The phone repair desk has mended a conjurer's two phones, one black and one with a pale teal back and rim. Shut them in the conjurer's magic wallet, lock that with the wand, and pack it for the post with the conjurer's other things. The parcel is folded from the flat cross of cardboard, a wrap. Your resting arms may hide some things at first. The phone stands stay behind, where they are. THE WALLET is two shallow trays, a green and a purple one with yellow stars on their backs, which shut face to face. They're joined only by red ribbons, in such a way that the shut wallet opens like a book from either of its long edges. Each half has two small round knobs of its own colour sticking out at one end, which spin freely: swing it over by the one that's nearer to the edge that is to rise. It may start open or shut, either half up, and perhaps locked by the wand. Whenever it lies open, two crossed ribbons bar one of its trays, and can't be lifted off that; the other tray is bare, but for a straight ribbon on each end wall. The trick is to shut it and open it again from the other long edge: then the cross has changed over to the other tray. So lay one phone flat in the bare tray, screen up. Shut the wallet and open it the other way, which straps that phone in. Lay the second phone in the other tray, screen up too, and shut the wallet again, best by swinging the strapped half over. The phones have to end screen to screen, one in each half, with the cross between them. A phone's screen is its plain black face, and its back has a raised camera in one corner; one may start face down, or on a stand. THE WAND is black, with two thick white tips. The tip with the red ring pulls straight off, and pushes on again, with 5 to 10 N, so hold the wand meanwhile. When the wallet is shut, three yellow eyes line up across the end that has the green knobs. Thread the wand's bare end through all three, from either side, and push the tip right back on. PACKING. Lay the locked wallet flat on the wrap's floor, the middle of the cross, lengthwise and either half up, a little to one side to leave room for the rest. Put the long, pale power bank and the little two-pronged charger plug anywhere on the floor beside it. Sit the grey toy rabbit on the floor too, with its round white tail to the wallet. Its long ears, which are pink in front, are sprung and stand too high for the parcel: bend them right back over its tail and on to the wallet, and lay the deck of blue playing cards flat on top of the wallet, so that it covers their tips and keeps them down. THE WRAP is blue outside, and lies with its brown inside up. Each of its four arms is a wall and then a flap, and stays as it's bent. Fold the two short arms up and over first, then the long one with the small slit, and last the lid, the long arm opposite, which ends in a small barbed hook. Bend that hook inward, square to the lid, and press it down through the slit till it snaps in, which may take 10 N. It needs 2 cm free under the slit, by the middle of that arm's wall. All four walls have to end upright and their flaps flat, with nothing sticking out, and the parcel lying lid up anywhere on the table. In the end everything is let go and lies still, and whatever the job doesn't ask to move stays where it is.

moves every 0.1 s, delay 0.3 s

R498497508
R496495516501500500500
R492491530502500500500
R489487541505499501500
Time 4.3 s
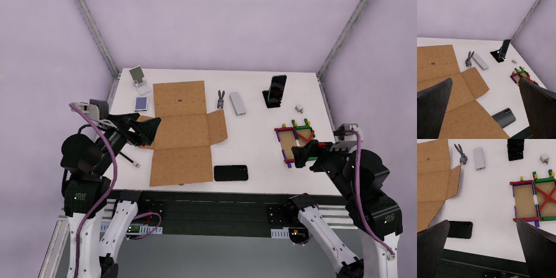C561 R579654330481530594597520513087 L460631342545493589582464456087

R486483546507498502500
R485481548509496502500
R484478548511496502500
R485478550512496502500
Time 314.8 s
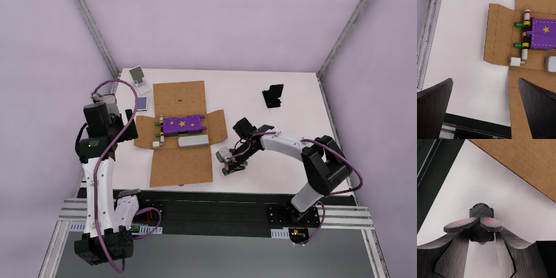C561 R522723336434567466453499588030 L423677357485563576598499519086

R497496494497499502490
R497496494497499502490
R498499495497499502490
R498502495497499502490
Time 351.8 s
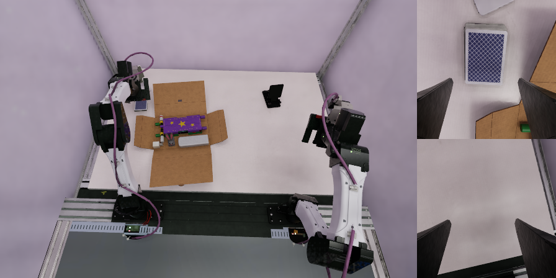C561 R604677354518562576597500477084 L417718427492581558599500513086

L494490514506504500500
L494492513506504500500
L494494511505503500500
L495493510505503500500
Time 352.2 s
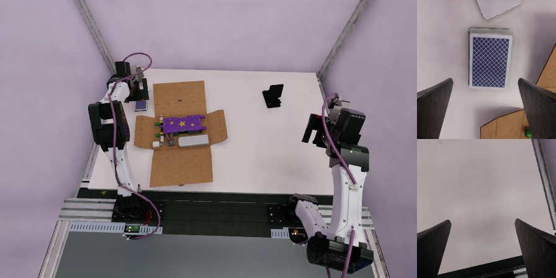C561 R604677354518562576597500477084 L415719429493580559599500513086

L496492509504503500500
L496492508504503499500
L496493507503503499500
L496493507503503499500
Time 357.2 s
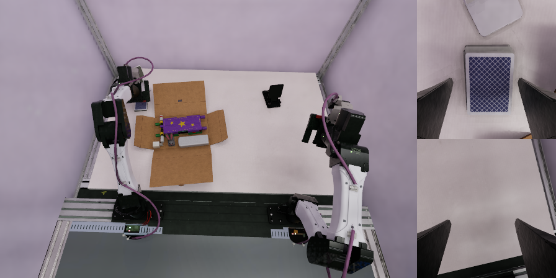C561 R604677354518562576597500477084 L415727434495577563600500508086

L506512496
L506512495
L506512495
L506511495
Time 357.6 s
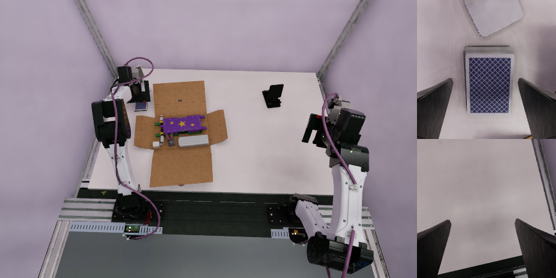C561 R604677354518562576597500477084 L415727435495577564600500508086

L506511495
L506511495
L506511495
L506511495
L506510496
L503505498
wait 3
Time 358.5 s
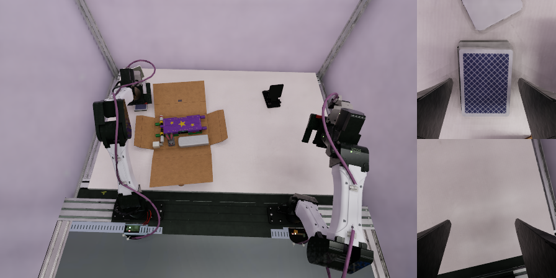C561 R604677354518562576597500477084 L417730433495578562600500509086

hold
hold
L500500500500500500460
L500499500500500500460
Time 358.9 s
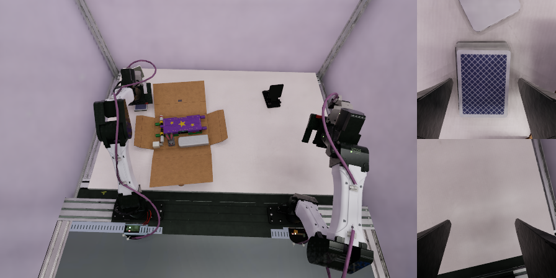C561 R604677354518562576597500477084 L417730433495578563600500509086

L500499500500500500460
L500499500500500500460
L501499500500500500460
L500499500500500500460
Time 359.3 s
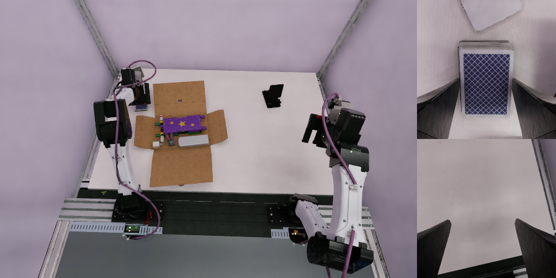C561 R604677354518562576597500477084 L417730433494578563600500509067

L500494501
L500489500
L501476500
L502464499
L509449495
L517434493
L530422488504500499490
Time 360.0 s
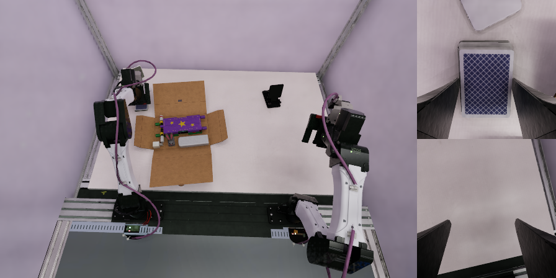C561 R604677354518562576597500477084 L417730433494578562600500510067

L526427493506500500490
L532427488507499499490
L529438484505498499490
L530447478503498499490
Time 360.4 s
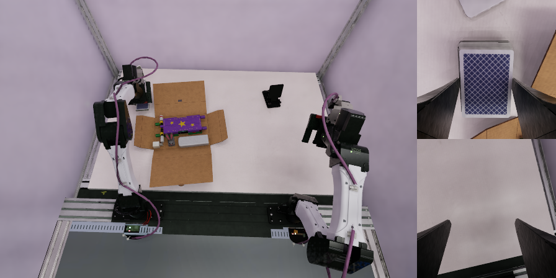C561 R604677354518562576597500477084 L422722429495581558600499510067

L533450474502498499490
L524461479
L522467474
L520471470
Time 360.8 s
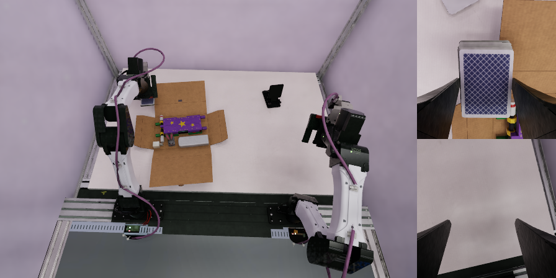C561 R604677354518562576597500477084 L432709426496579561600498509067

L522471464499496500490
L526466462500497500490
L529463462
L526466460501497500490
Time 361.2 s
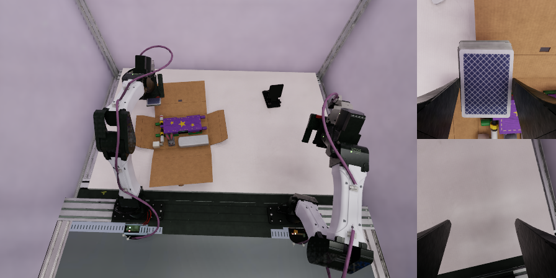C561 R604677354518562576597500477084 L440704421496579561600498509067

L522472457501496500490
L519476455500496500490
L518479453500496500490
L516479453500496501490
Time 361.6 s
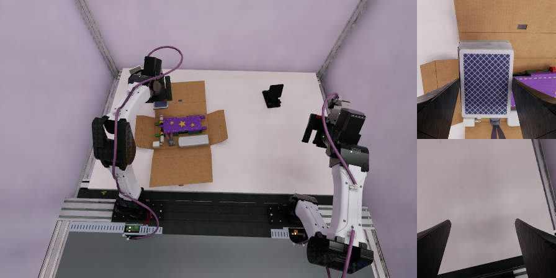C561 R604677354518562576597500477084 L451696410497580560600497509067

L514481452501496501490
L512484451501496501490
L508488450501495501490
L505491450501495502490
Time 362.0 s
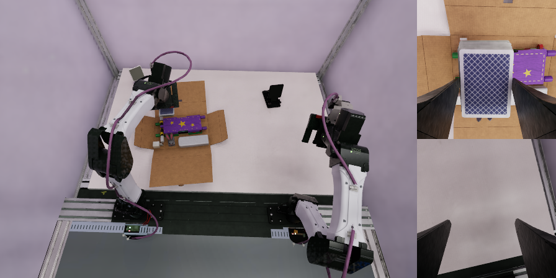C561 R604677354518562576597500477084 L458693399497580560599497510067

L504493450501495502490
L500498450502495502490
L498502451502495502490
L494506453502495502490
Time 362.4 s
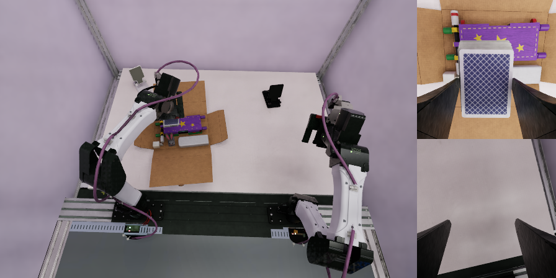C561 R604677354518562576597500477084 L465691383496580560599497510067

L492511458502495503490
L491515465503495503490
L490517471503495503490
L490511481503495502490
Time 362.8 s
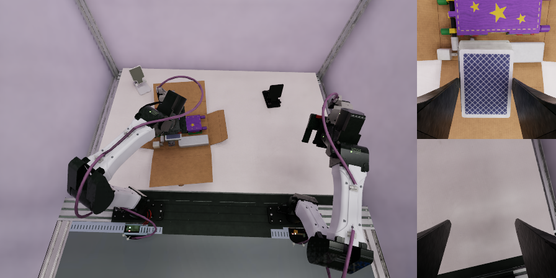C561 R604677354518562576597500477084 L467693369496580560599497510067

L492507491504496501490
L494505497505496500490
L495506499505497501490
L496505499504498501490
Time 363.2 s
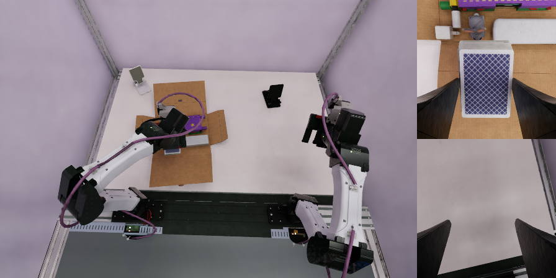C561 R604677354518562576597500477084 L466701358493581559599500511067

L497502501505498501490
L496500501505498500490
L496500502505498500490
L496501502504498500490
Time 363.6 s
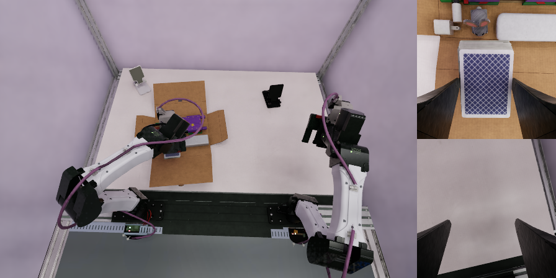C561 R604677354518562576597500477084 L466706356492580559599500513067

L497500503504499501490
L497498504504499501490
L497496504504499501490
L496494504503499501490
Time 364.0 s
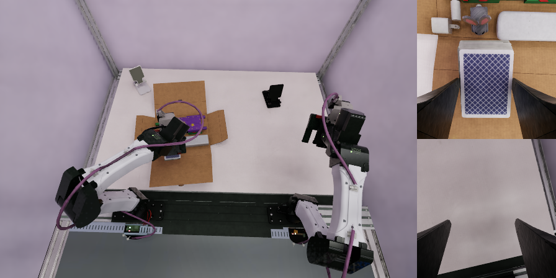C561 R604677354518562576597500477084 L465708355492580560599500513067

L496494503503499501490
L495494502503499502490
L496494502503499502490
L495494502503499502490
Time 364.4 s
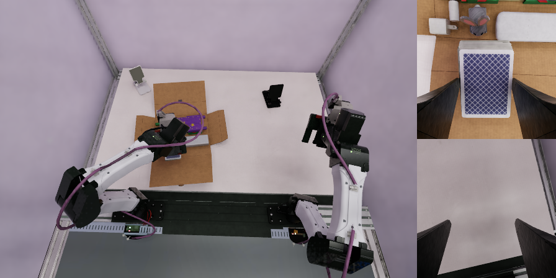C561 R604677354518562576597500477084 L466709356493579560599499513067

L495494502503499502490
L495494502502499502490
L495494502502499502490
L495494502503499502490
L495494502503499502490
L495494502502499502490
L495494502502499502490
L495494502502499501490
L496494502502499502490
L496494501502499502490
L496494501
L495494502502499501490
L495494502502499501490
L496494502502499501490
L496494501
L496494501
L496494501
L496494501
L495495504502499502490
L494495508502499502490
L493496515502499502490
L492497522
L493498528
L495498531
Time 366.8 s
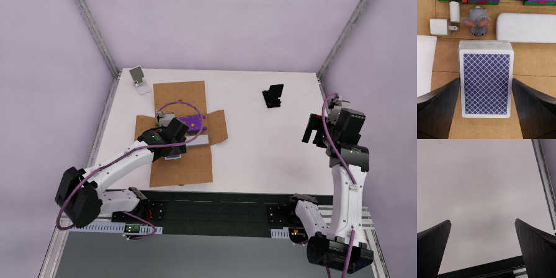C561 R604677354518562576597500477084 L466708356493579561599499513067

L499496532502503499490
L502493535503504498490
L504492537504504498490
L505493538504504498490
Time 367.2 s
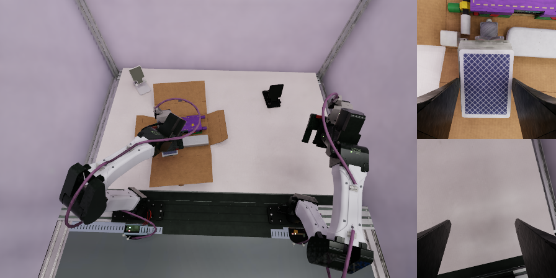C561 R604677354518562576597500477084 L461711362488579560598502518067

L504495538504504498490
L504496537504504498490
L503495538504503497490
L504494539505504497490
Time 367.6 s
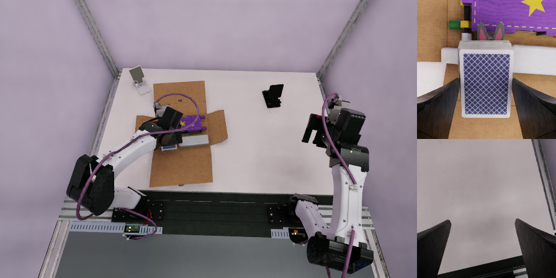C561 R604677354518562576597500477084 L460713368487579559598502518067

L504493540505504497490
L503493540505504498490
L503493539504504498490
L503492537504503498490
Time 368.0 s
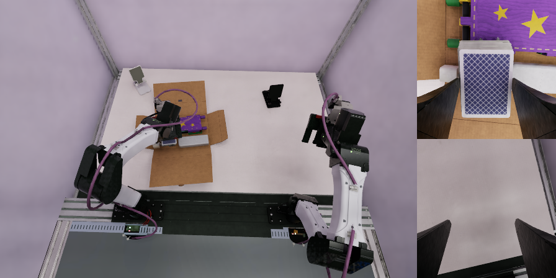C561 R604677354518562576597500477084 L459715376488580559598502518067

L503491532504503498490
L504491528504503498490
L503490525504503498490
L503491523504503498490
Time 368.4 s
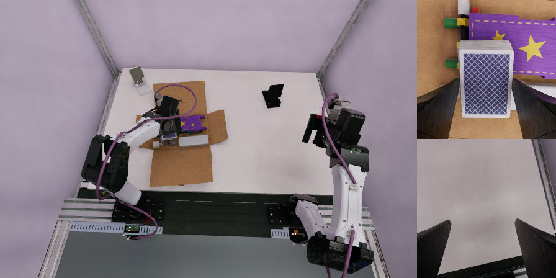C561 R604677354518562576597500477084 L458717385488579560598502517067

L502491523504503498490
L503491521503503498490
L503490521503503498490
L503490522503503499490
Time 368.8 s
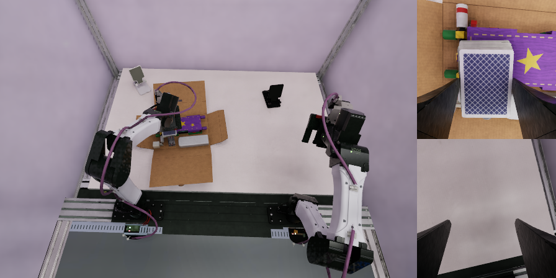C561 R604677354518562576597500477084 L457718388489579560599501517067

L503490519504503499490
L503490516503502499490
L503490513503502498490
L503490513503502498490
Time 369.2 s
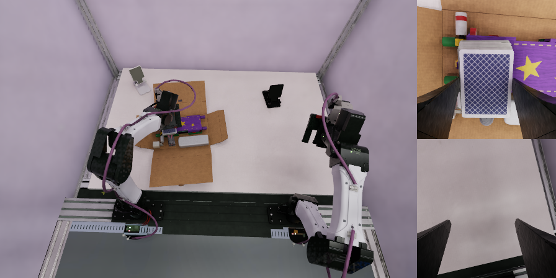C561 R604677354518562576597500477084 L457718391489579560599501517067

L502490512503502498490
L502490512503502499490
L503490512503502499490
L503490512503502499490
L503490512503502499490
L502490512503502499490
L503490512503502499490
L502492511503502499490
L502494509
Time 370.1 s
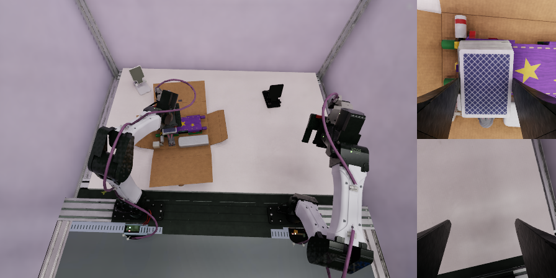C561 R604677354518562576597500477084 L457718392489579560599501516067

L501495508
L501495508
L501495508
L501495507
L502495507
L502495507
L502495507
L502495507
L501495507
L501495507
L501496506
L501497504
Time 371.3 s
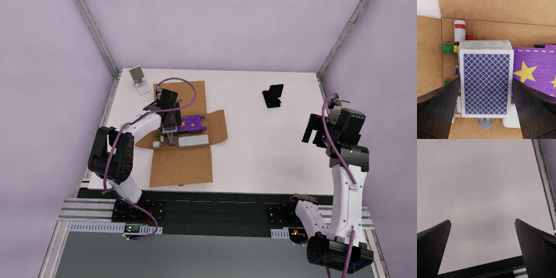C561 R604677354518562576597500477084 L458717393490578562599501515067

L501497504
L501497504
L503499504
L505501504
L505504504
L505506504
L505506504
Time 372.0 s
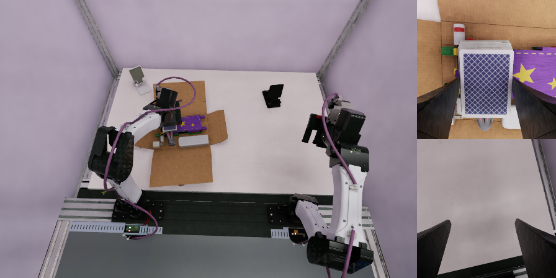C561 R604677354518562576597500477084 L458716394491578562599500515067

L505506503
L504507501
L504506500
L503505498
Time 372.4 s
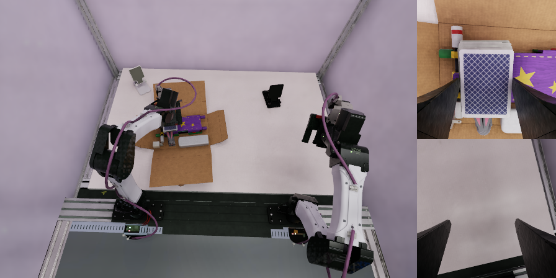C561 R604677354518562576597500477084 L458718395491578562599500515067

L502505497
L502505496
L502506496
L502506496
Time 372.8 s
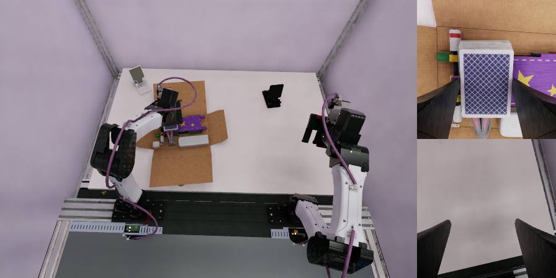C561 R604677354518562576597500477084 L459718396491577563599499515067

L502506496
L502506496
L502506496
L502506496
L502506496
L502506496
L501505496
L500505496
L500505495
L499505496
L499504496
L499504496
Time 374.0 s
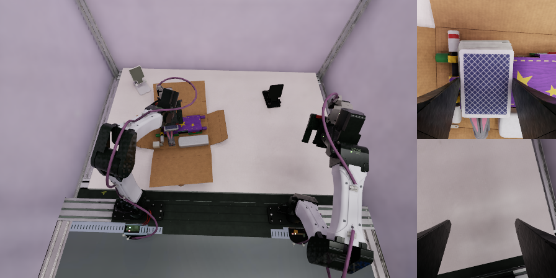C561 R604677354518562576597500477084 L459718397491577564599499515067

L499504496
L499504496
L499504496
L499504496
L499504496
L500502497
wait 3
R497501508501497501500 L500500499500500500514
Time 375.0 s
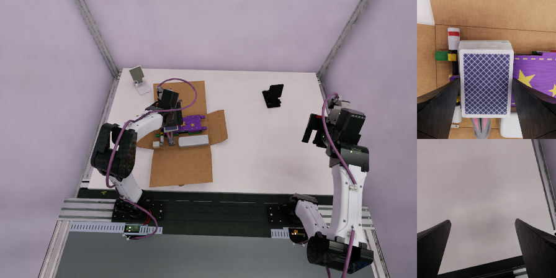C561 R604677354518562576597500477084 L459719396491577563599500515067

R493501515502495502500 L500500499500500500511
R487502529503491503490 L500498499500500500511
R482501540505487504490 L500497498
R480502542505486505493 L499496498
R477501544507484505488 L499491498
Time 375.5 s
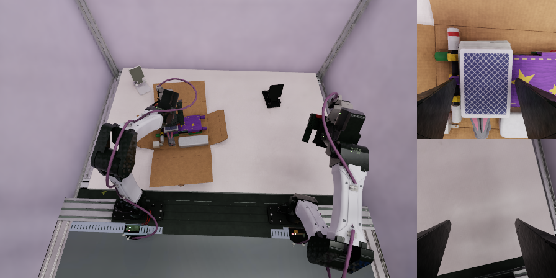C561 R603677355518561577597500478083 L459719396491577563599500514078

R475499545509483505489 L499486498
R472496546511482505492 L499481498
R469501547510481505488 L497473500
R467504546509480505489 L496463504501500498500
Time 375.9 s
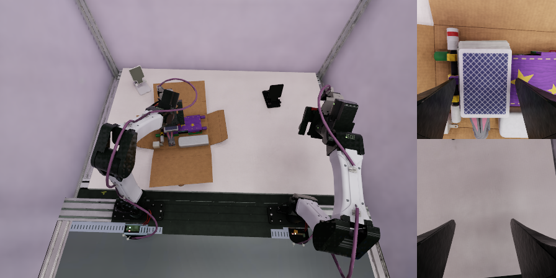C561 R600680365508563577599505486072 L459719396491577563599500514078

R467504543509480505492 L496457506502500497500
R465505540510480505488 L492460509503501494489
R463506539510479506489 L485466511503502491489
R464506535510480505492 L482473511502503490492
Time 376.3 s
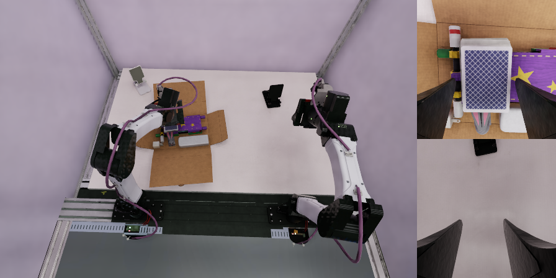C561 R592682379491557582599511504053 L459716396491578562599500514078

R462508533510479506488 L478481516505506488485
R460510531510478505489 L478484520508509486486
R462509527509480505492 L480486522510510486490
R459512525509479505488 L476492520513512486486
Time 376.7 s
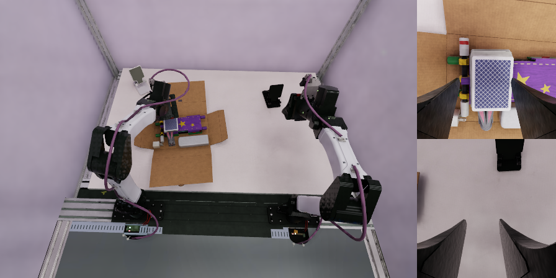C561 R584686390474552582597516520041 L454711399495577563598493516066

R458512522510478506489 L475497516514514486486
R461510519510480505492 L478499512514514488489
R459514515510478505489 L474496510517515489485
R458516512510478506489 L474495509521516490486
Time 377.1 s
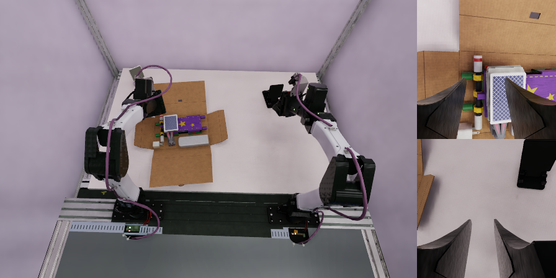C561 R574691399459546579591519536025 L445710404507573568597480512045

R462514509509479505492 L478495507519516492490
R460517506509478505490 L475495502521516494485
R458518503509477505491 L475494499523517496486
R462515502509480505500 L480496496521516497489
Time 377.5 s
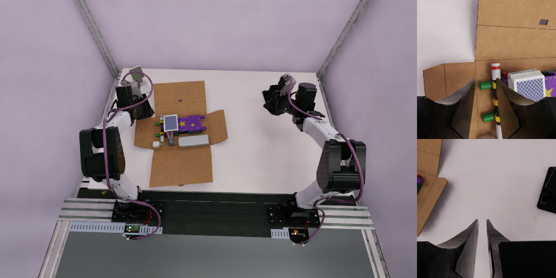C561 R565695404446539574584521550010 L436713406518565574595469504026

R460519497509478506500 L477498489522515499487
R461520494510478506500 L478496487524516500488
R465517493509480505500 L483494486522515501494
R464521488509479505500 L481496482523515503500
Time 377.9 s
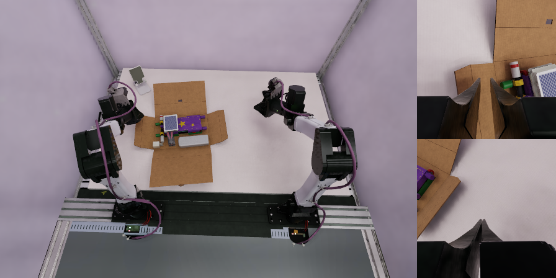C561 R554704407430533564572522566000 L424715403528550582593464491009

R464521485509478505500 L485496479524516505500
R467519485509479505500 L487497478522515505500
R471520482507480505500 L490501477520513506500
R475516482507483504500 L494499481518513506500
